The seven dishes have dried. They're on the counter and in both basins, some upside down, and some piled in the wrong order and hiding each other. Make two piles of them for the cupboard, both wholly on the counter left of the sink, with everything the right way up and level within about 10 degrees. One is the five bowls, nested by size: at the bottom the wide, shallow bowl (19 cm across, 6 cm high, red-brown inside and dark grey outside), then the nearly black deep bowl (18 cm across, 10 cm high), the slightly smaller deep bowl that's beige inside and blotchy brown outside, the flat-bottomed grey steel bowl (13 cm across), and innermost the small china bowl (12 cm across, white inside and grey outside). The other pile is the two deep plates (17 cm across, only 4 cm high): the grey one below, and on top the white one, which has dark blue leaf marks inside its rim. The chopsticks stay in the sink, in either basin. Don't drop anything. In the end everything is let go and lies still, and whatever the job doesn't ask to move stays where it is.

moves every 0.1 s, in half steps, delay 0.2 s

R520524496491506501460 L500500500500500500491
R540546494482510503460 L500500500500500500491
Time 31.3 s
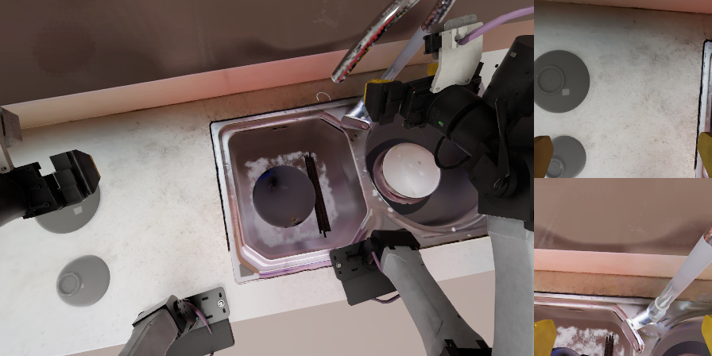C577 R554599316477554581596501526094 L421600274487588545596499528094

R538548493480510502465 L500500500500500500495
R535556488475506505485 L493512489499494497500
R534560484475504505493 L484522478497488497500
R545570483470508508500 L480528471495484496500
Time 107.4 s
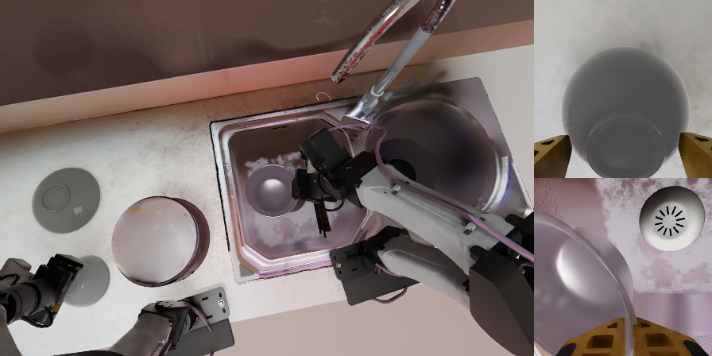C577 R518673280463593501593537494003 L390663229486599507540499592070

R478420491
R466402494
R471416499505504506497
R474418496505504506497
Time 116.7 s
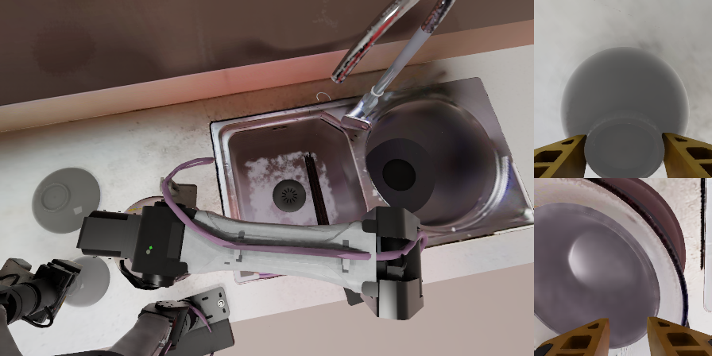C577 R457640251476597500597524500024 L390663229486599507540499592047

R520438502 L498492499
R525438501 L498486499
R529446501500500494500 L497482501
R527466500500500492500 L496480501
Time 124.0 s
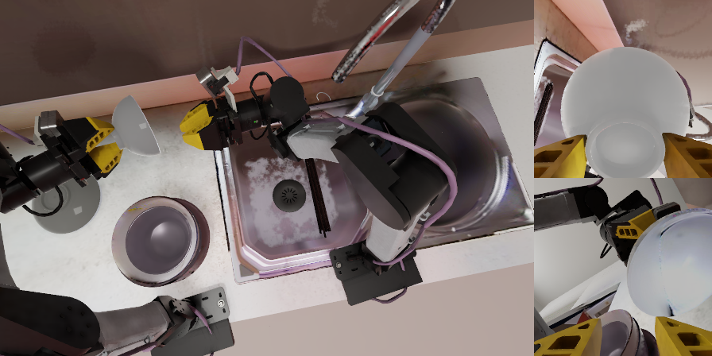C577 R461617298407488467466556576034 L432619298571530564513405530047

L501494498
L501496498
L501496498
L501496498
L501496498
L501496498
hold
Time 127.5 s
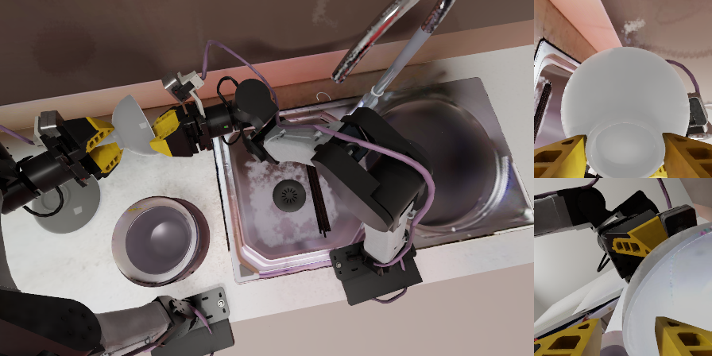C577 R448615294407486465463556574034 L432619298571529564512405529047

R501500498500498500487
hold
hold
hold
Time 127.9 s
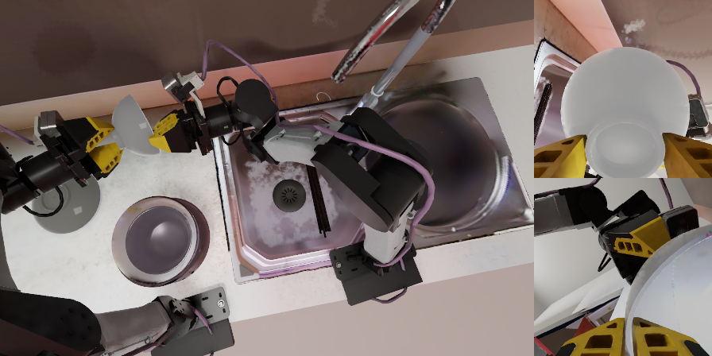C577 R448615293408486464463555575004 L432619298571529564512405529047

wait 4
L500500500501502498540
L500500500501502498540
L500500500501502498540
R503490499 L497502503500500500511
R505482497508502507497 L496506505499500502506
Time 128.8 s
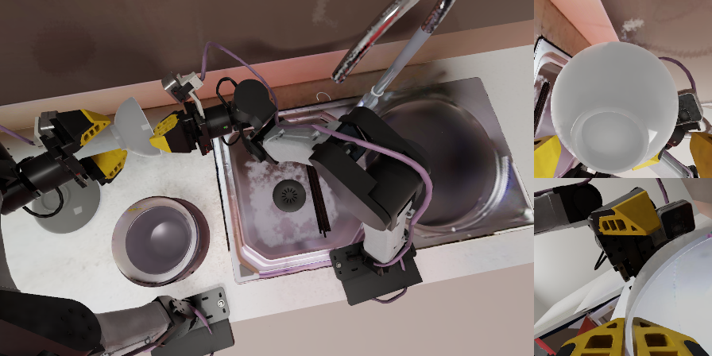C577 R447617294407487464464558573004 L433618298572528564511405529087

R505480497508502507497 L496506505
R505482497508500507497 L494506505
R503482497508500507497 L494506505
R503482497506500506497 L487504494
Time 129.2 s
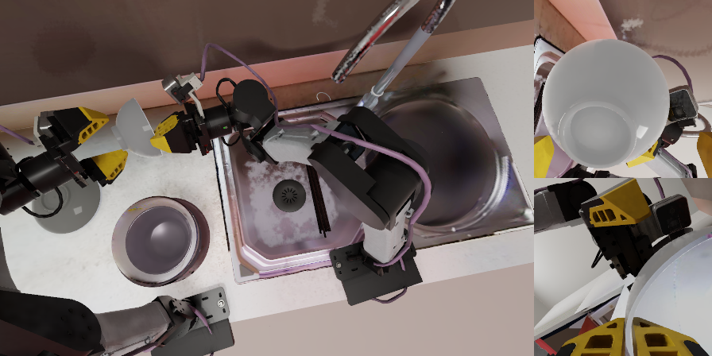C577 R447617294407488464464559572004 L433618298572528564511405529094

R503482497506500506497 L478498483500500500500
R503484497505500506497 L468496473493498508500
R503486497 L461498463486496517500
R503488499 L458510460479496527500
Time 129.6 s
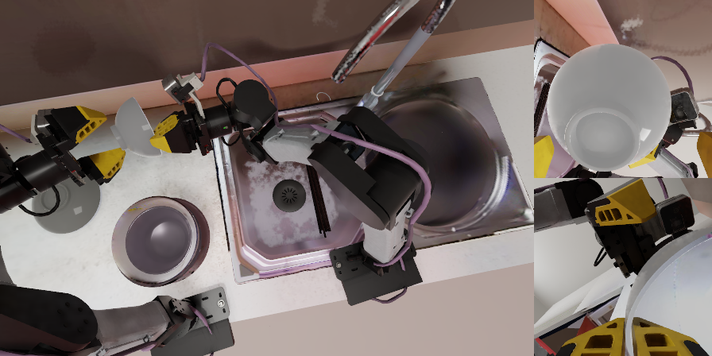C577 R447617294407487464464557573004 L431618298572528564512405528094

R503492499 L456522459471496533500
L451536462468496536500
L447546462465496537500
R497502491509498497497 L440554463463496539500
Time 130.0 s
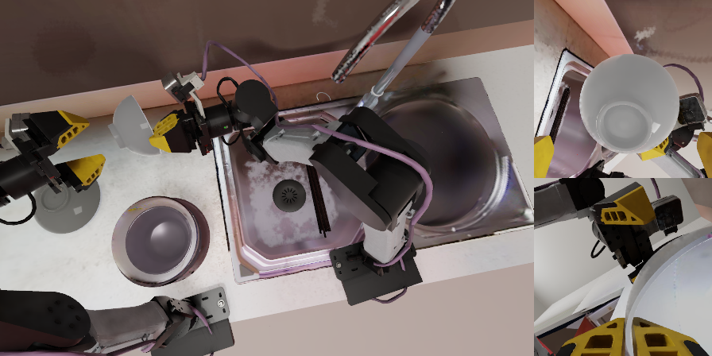C577 R448615293408486464462555574004 L423617294566540564523409533094

R493504481519496493497 L437558461462496541500
R491504470530492491497 L432560462462496541500
R487510460537488490497 L428560461464496541500
R484518457539486489497 L424560462464496543500
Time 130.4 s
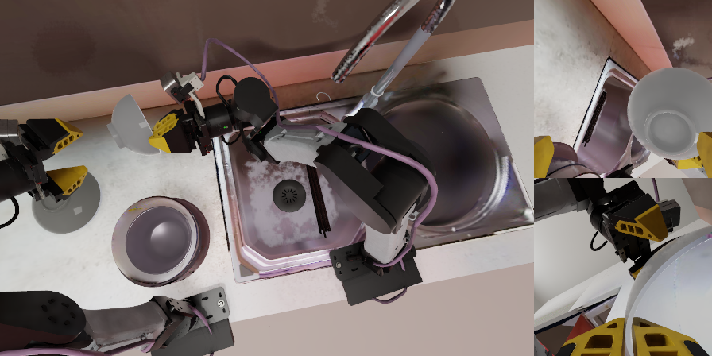C577 R448614293408488463462551578004 L415622291555559559539420545094

R486528458540486487497 L421560463464496543500
R488534458538486485497 L419558464465496546500
R492534458538486485497 L415556465467496546500
R495534456538484485497 L413556464467496546500
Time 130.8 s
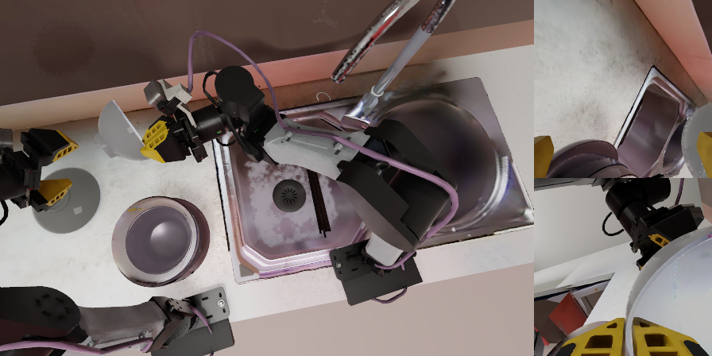C577 R446612287410496458459535584004 L407628287544575550550433555094

R497534455538484485497 L408554465467496546500
R499534456538482485497 L406552465466496548500
R504534455540482485497 L404550464466496548500
R506534454541482483497 L404548464466496548500
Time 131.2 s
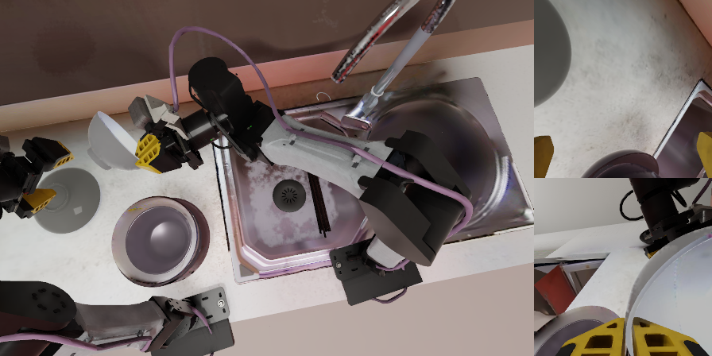C577 R444612282412509453455518588004 L397635284528588539561452563094

R511534451543480484497 L402546463466494548500
R514532448543478482497 L402546463466494548500
R519532447544476480497 L402544463464494548500
R522530448544474480497 L428534469472496535500
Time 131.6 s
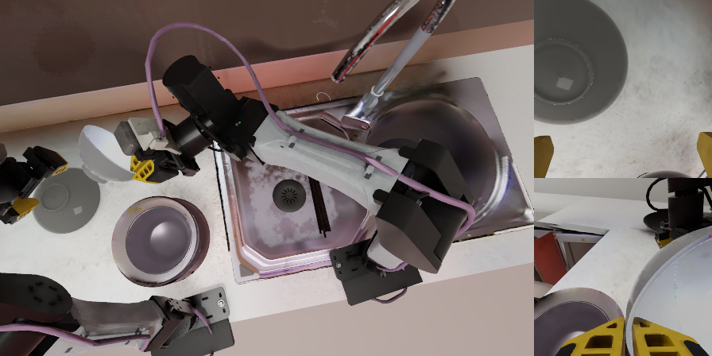C577 R443614276417525451448497586004 L385642280508597524568477569094

R526530450543474478497 L451524474480496525500
R529532453541474475497 L471512480486496517500
R531536453539474475497 L480508483490496512500
R533538454538472472497 L486508483491498508500
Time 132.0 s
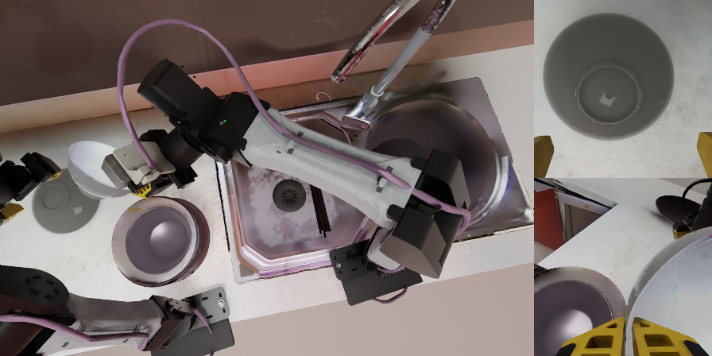C577 R444614271422539451441479578004 L377646278494599515570493571094

R535542456538472472497 L488508484492498506500
R536546459537472470497 L493508487494498505500
R535552461535472467497 L497506491
R537558463536472465497 L497504495
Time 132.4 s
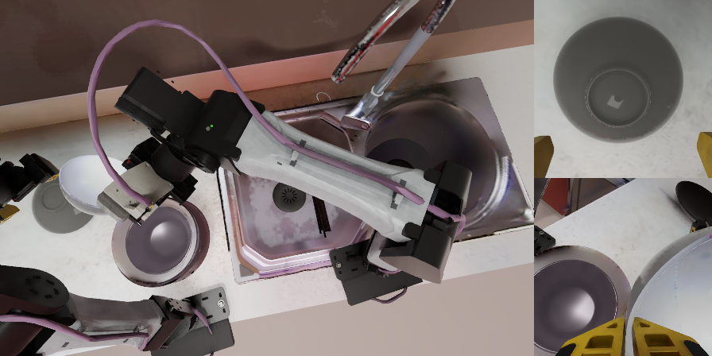C577 R446612265431557456430462561004 L375647277490599513570497572094

R534562465535472463497
R535568467535472463497 L498496499
R537570470535474461497 L500496500
R538570472535474461497
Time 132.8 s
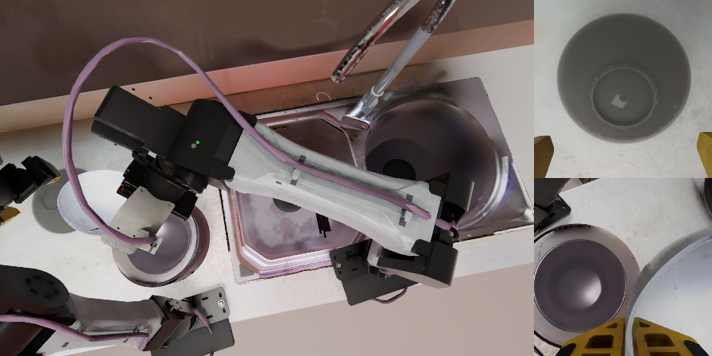C577 R449613260440572464421455542004 L375648276489599511570499572094

R537568474535474461497
R536570480535474461497
R535572482536474459497
R536574486536476457497
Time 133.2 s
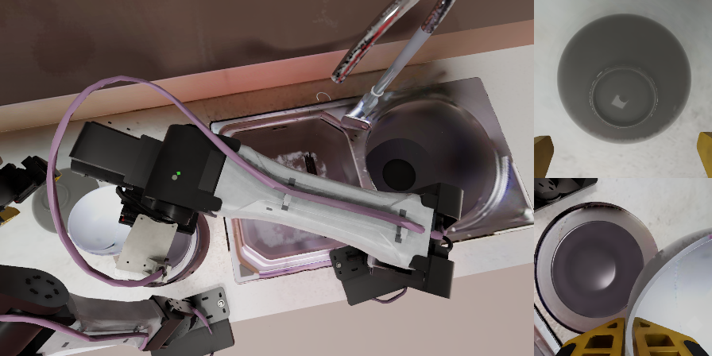C577 R452616257450582474414455524004 L375648276489599511570499572094

R536574486536476457497
R532580491533478460497
R528584496531480461497
R525590501521486467497
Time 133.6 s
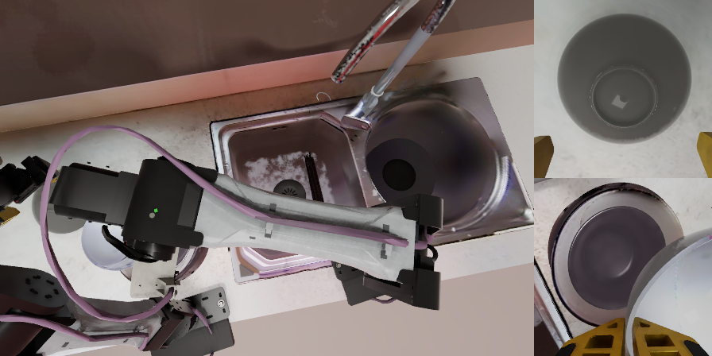C577 R454622254463592489407462501004 L375648276489599511570499572094

R525596501510492469497
R526596498502496473497
R522584496499498477497
R517566493495500482497
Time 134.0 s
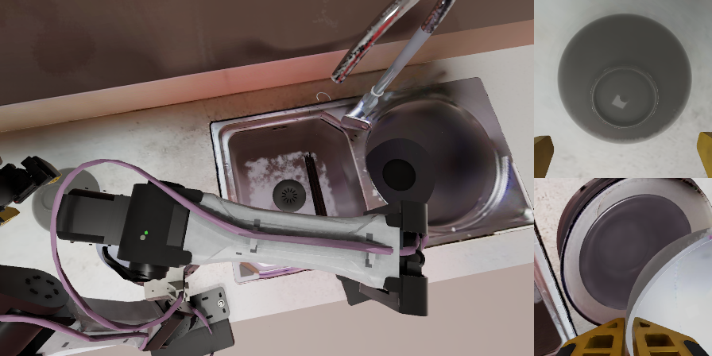C577 R455627255469595498406468490004 L375648276489599511570499572094

R515554492495500484497
R518554491495500484497
R522558490495500482497
R524560489493500481497
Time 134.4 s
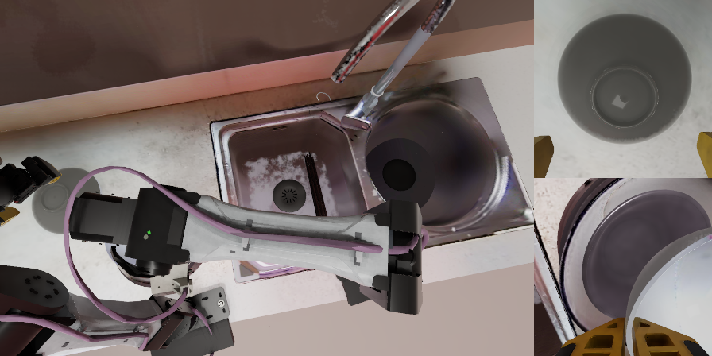C577 R455633255470595499405470490004 L375648276489599511570499572094

R524556489495500482497
R524548489495500484497
R524542489495500484497
R524536489495500484497
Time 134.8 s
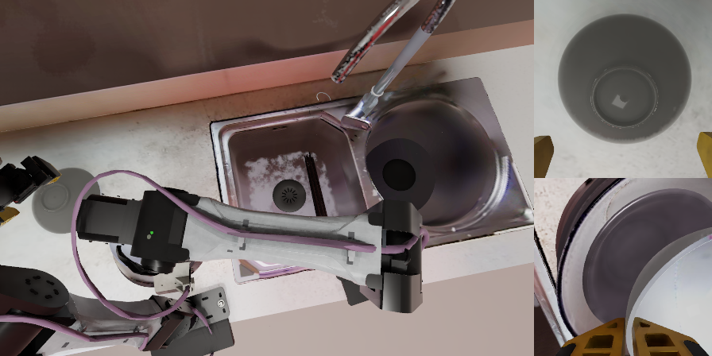C577 R455637255471596499405471490004 L375648276489599511570499572094

R524532489495500484497
R526532489495500482497
R529532488493500481497
R529532488493500481497
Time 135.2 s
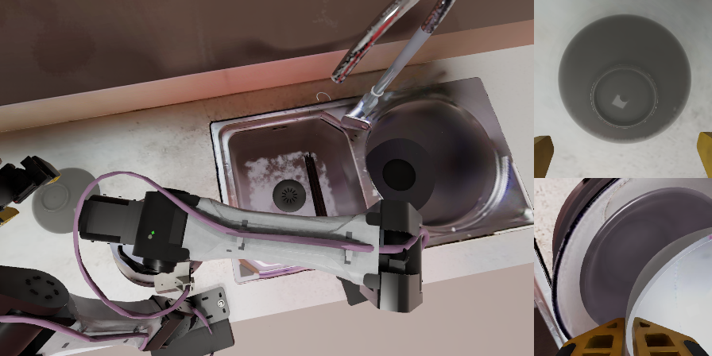C577 R454638256470596499405471490004 L375647276489599511570499572094

R524530489495498484497
R516524490495498488497
R507516492496500492497
R501510496
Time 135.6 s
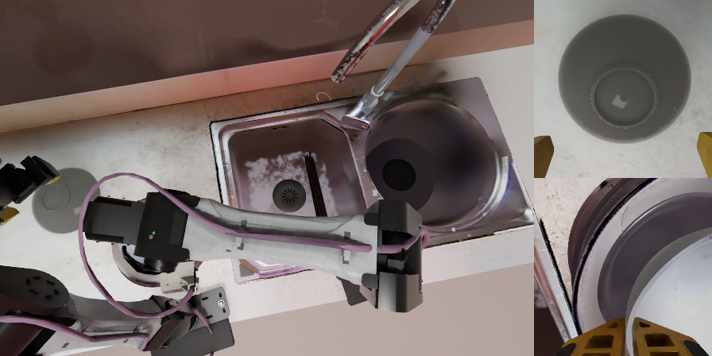C577 R458640255475597499404475490004 L375647276489599511570499572094

R501506498
hold
hold
hold
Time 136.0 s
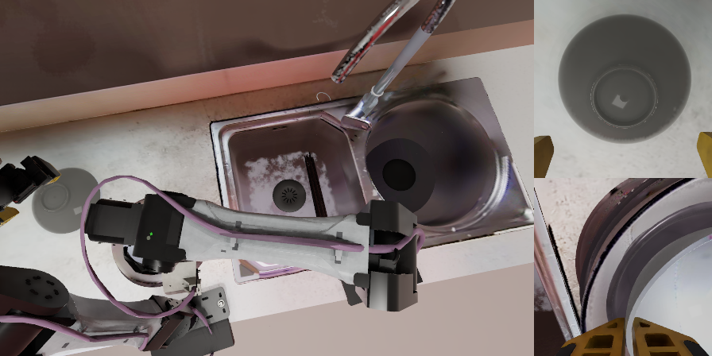C577 R458642254478598497403478489004 L375647276489599511570499572094

hold
R496498501500500500514 L497522503500500500494
R492496500500500500511 L494542505500500500494
R497470501500500500508 L494560506
R505444504 L488570511
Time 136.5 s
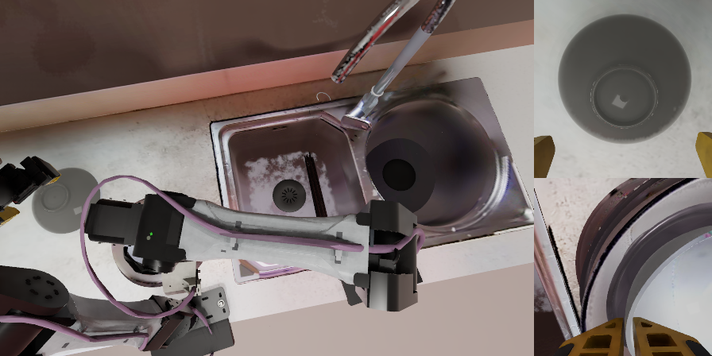C577 R458642254478598497403478490010 L375648276489599511570499572091

R513426504 L485566514
R522428503 L485564516
R529440503500500494500 L488560513
R528458505500500492500 L491552510
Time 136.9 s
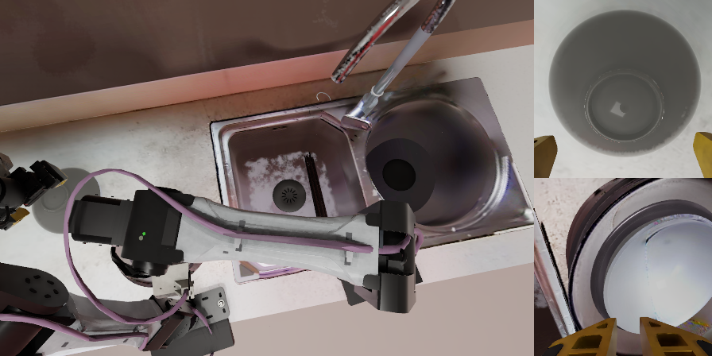C577 R456634254474597497404474490014 L375654276489599512570499572089

R526468504500500492500 L493546508
R522470505500500492500 L494542506
R515472505500500494500 L496542505
R513478506500500494500 L499542504
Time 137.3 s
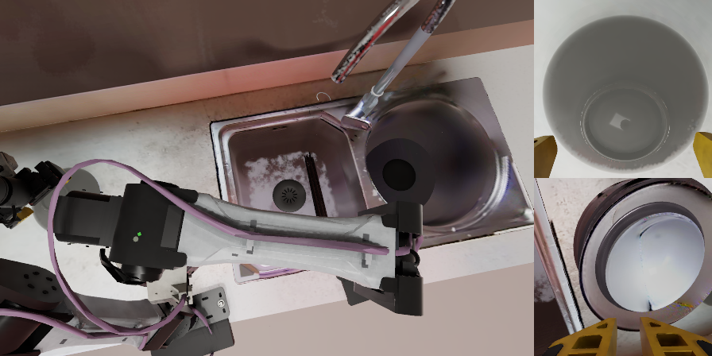C577 R458627254474597497404474490014 L374657277488598512570500572089

R513486504500500492500 L499542502
R513490504500500492500 L499542502495500494500
R511488505500500492500 L499542504
R510488507502500492500 L499542502
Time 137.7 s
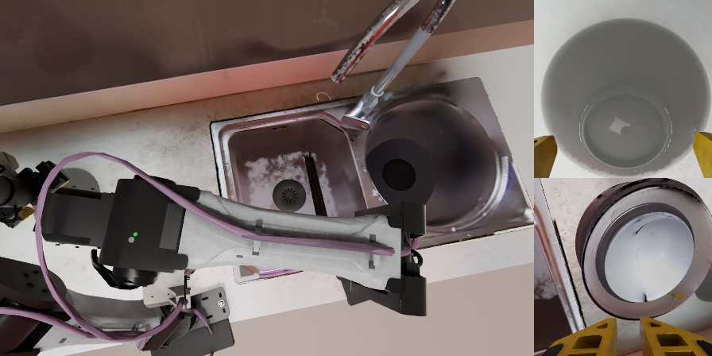C577 R459621253474597496404474490014 L373659278487598513570500572089

R511492505502500494500 L499536504
R511498505502500494500 L499532504
R512502508502500494500 L499532502
R510502507 L499532502
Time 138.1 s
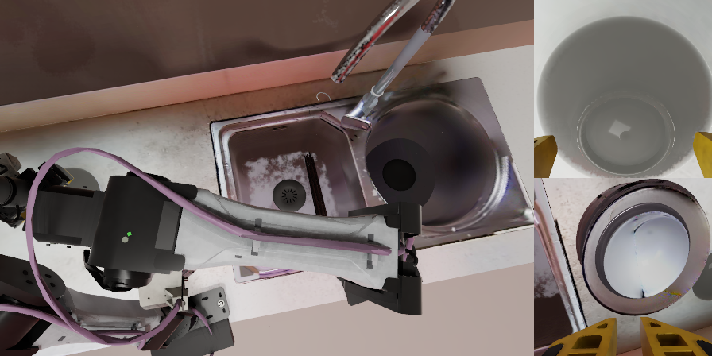C577 R459619253475597496404475490014 L373660278488599512570499572089

R508502507 L499532502
R508502507 L502528501
R506502506 L502518501
R505500506 L502506501
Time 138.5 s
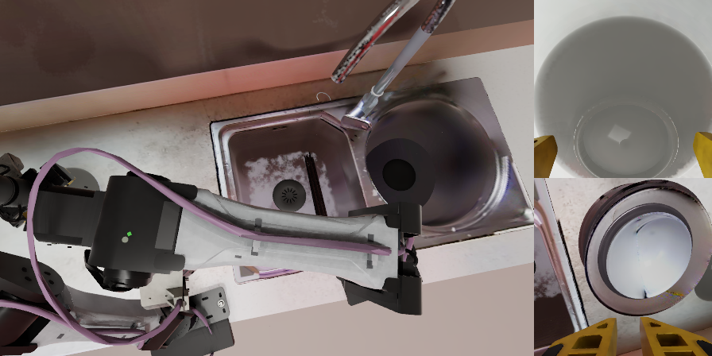C577 R459619253476597496404475490014 L373663278489599511570499572089

R503500505
R498500506
R498500506
R497500503
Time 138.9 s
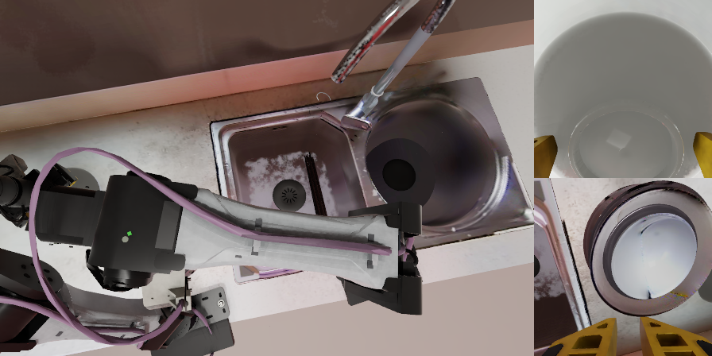C577 R460619253477597496403477490014 L373664278490599511570499572089

hold
hold
hold
hold
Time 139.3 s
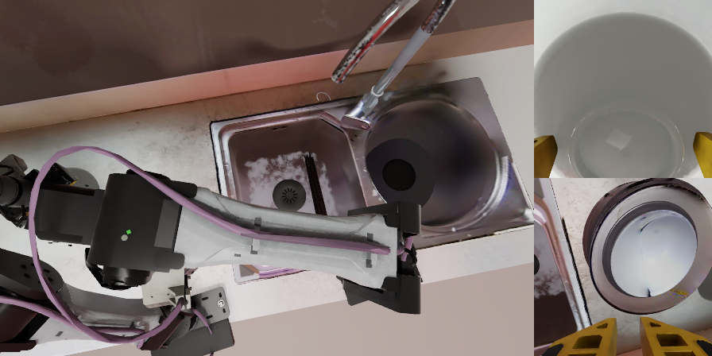C577 R460619254477597497403477489014 L373664278490599511570499572089

R500496506491506501521 L500500500500500500460
R500494513484512503521 L500500500500500500460
R500490519475520507511 L501500498500500500460
R500486519469524507500 L501502496498500499460
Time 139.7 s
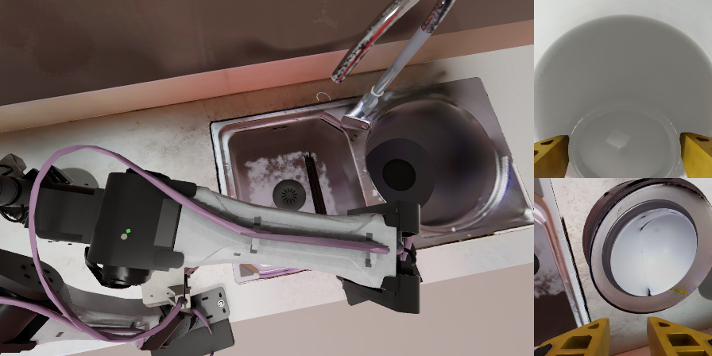C577 R460619255477597497403477491029 L373664278489599512569499572069

R498482512463528510500 L503472497498500499460
R497478510461528511500 L503442499498500499460
R496482499468520509500 L500440500
R496478499467520511500 L500414500513498500490
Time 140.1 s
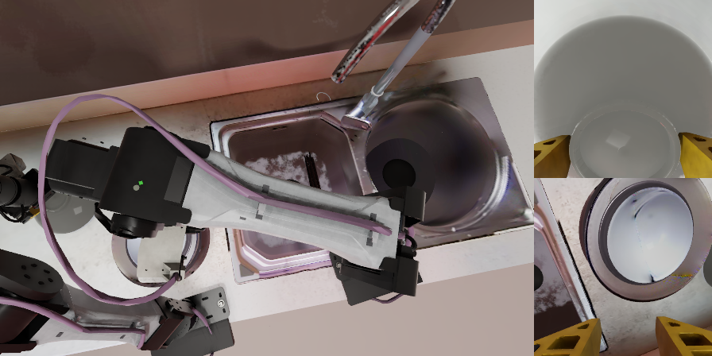C577 R460618261474596489404474506035 L373663278490599511569499572068

R496476501465522510500 L503400497525496501490
R494476498470518509500 L504400499527496502490
R494474505467522511500 L515382505538494499490
R494472506465522512500 L529378513545492495490
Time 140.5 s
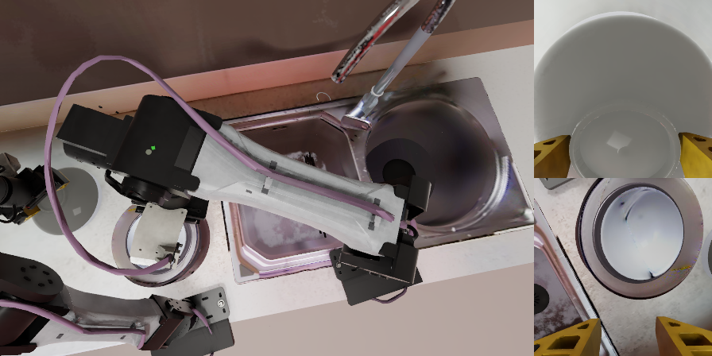C577 R461617264470593479406473520035 L374658277494599512568496573068

R496478501468518509500 L529400515539496495490
R494476505468520509500 L542408519542496492490
R494472506463522510500 L553416525546496487490
R493470510459526510500 L564416530553496483490
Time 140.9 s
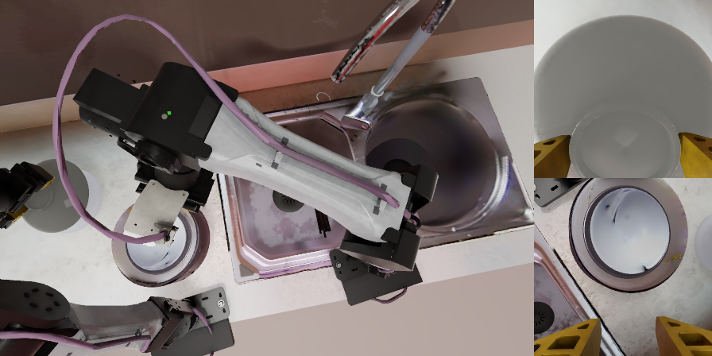C577 R461615267464589473409473532035 L377647277495597525565484574068

R493470517455528511500 L565406539560494483490
R493470517453528509500 L565402546564494484490
R491468514453528510500 L564402551565496485490
R491464514453528510500 L563404553568498483490
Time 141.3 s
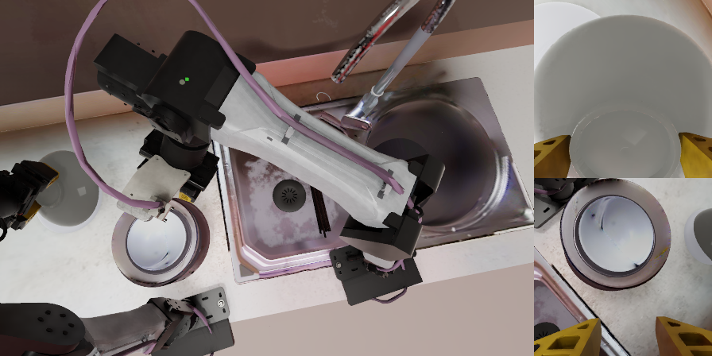C577 R461611272456583465416476549035 L387640278504591542559464572068

R494462513451528510500 L562404557568498483490
R493462517451526510500 L564402558570500484490
R490460518451526510500 L564398558570502484490
R492460520451526510500 L566392558572504483490
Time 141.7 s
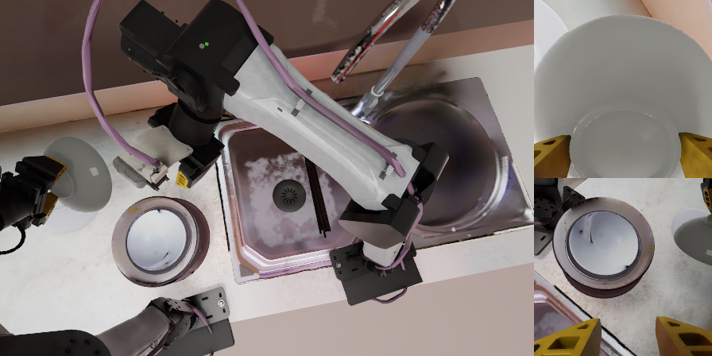C577 R461608277448574458425484565035 L397635281510578562549442565068

R494458519449526509500 L566386558572506483490
R496454520449524509500 L565382554572508483490
R495452524451524510500 L566378550572510483490
R495452524449524509500 L564374543572512485490
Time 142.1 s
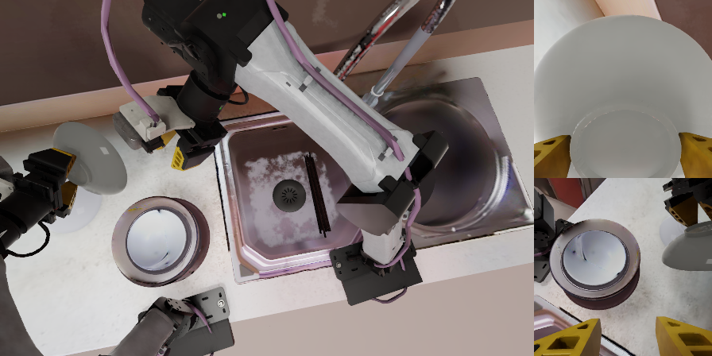C577 R461604283439564453436496577035 L407630286516561578536423552068

R497454524447524509500 L561372538571514487490
R498452527447524509500 L557372532568514490490
R497450530449522509500 L555370525565516493490
R498448535449522509500 L552370520562516496490
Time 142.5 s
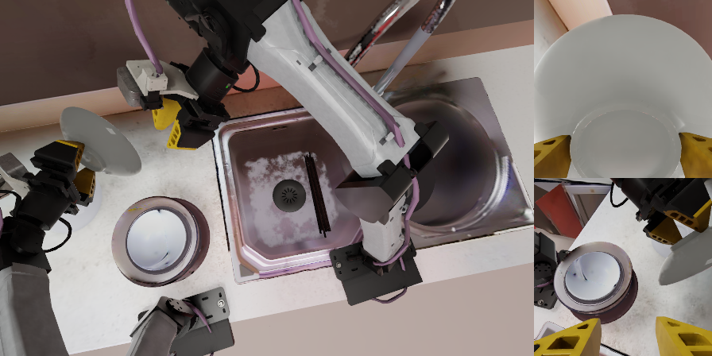C577 R461599289431553451448512585035 L417624291521539590523409534068

R497446537451520510500 L552370514561516498490
R499446537449520509500 L552372508559516499490
R501446538449520509500 L553374504558516501490
R499458523460512508500 L540386500550514509490
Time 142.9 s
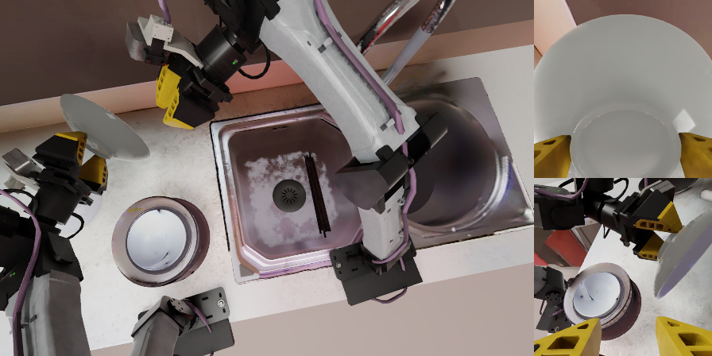C577 R462594297424542451460529587035 L423617294525520595511402517068

R498468508474504509500 L528398496541512515490
R494478498484500510500 L519410493534508519490
R494482494489498509500 L517424493529508522490
R496484492491498508500 L517432493527506521490
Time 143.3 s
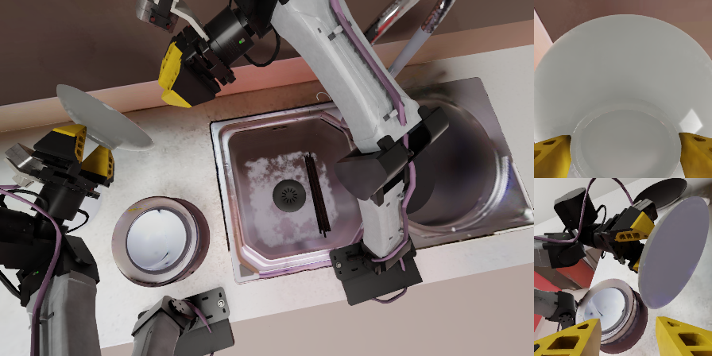C577 R463590302419534452467542585035 L427611295528506596504400506068

R497478491495496509500 L515436492524506522490
R499482491496496507500 L514442494523506522490
R500486492498498506500 L509454497518504516490
R500492494 L502468501513502512490
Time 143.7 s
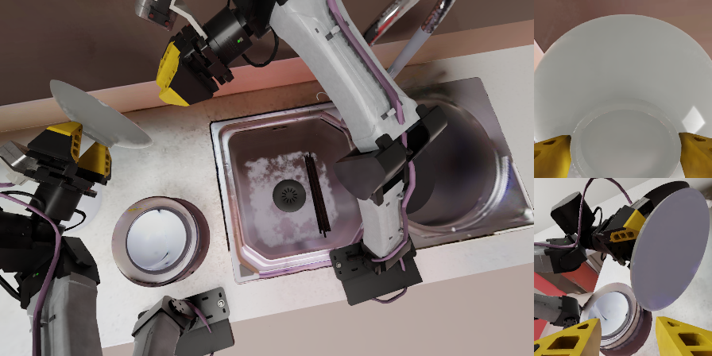C577 R462589302418531451466544583035 L428607294530502595507400500068

R499498496 L497478501508500509490
R502494494 L495486503505498506490
R502492494 L495490503
R502492494 L495496503
